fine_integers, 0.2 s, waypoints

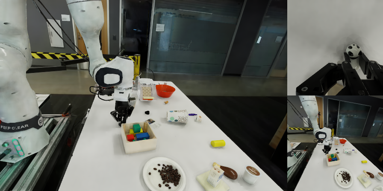R 373 122 18, 0 0 -100, 82 58 0, 23. Camera 351 -505 463, 18 90 -40, 98 -16 9
37333,12185,1770,-14392,-27876,30,2287

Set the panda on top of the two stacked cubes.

37238,11577,8224,-14394,-27851,50,0
